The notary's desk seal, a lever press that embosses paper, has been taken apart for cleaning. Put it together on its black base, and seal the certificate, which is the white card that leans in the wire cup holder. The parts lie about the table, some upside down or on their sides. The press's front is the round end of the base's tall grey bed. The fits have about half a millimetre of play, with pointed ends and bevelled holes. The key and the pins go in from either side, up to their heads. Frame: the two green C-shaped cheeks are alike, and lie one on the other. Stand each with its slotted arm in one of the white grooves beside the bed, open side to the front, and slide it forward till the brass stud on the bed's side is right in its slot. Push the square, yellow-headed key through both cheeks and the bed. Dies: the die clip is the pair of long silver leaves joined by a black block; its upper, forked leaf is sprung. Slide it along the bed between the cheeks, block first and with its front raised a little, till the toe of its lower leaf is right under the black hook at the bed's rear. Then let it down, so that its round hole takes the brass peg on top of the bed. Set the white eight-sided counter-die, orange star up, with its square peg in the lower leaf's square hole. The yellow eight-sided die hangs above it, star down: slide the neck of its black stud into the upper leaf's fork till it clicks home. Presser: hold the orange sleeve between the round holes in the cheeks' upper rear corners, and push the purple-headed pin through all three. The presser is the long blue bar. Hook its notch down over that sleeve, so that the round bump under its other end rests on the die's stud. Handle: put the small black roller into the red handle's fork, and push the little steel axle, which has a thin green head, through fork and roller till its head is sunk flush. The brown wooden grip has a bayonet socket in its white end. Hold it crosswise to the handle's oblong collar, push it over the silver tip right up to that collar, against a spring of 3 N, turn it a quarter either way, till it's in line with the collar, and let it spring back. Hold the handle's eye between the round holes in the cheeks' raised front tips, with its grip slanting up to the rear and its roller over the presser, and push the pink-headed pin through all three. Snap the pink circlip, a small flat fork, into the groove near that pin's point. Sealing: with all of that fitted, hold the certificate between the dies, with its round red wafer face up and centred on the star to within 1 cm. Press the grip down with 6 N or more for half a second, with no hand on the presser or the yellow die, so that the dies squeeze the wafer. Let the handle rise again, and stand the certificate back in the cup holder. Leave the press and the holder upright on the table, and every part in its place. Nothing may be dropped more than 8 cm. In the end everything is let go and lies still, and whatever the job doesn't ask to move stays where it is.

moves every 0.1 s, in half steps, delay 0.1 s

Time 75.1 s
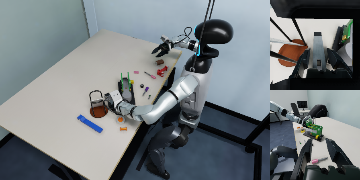C546 R532665481419516444443501582036e608658485 L468706420449550570581501559049e515652361

hold
L499500502498502499460
L501500503499502497460
L500502500499500497463
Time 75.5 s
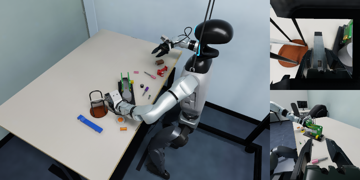C546 R532665481419516444443501582036e608658485 L468706420449550570581501558033e515653362

L500502500499500497470
L500502500498500499470
L501502498500500500470
hold
